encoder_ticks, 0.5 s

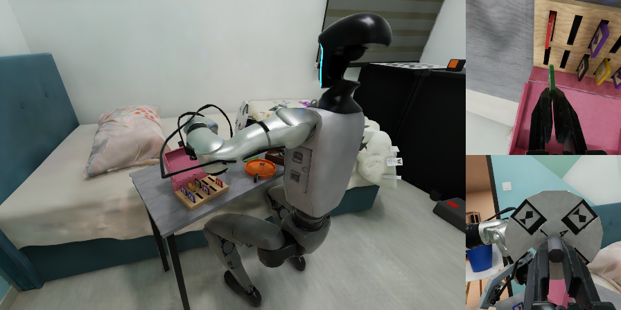R joints -14 -22 39 -25 32 -8 10, 234 69 325, 45 73 52, 88 -45 -14, 15. L joints -26 69 -15 -4 40 -59 -55, 264 216 183, 32 -15 -94, -15 97 -20, 4. Camera -272 501 563, 70 -51 -49, -59 -81 0
1886,1800,2487,1760,2412,1953,2164,15,1755,2828,1879,2000,2504,1378,1417,4

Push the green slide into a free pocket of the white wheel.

1886,1800,2487,1760,2412,1953,2164,0,1858,2856,1957,2025,2382,1369,1505,0
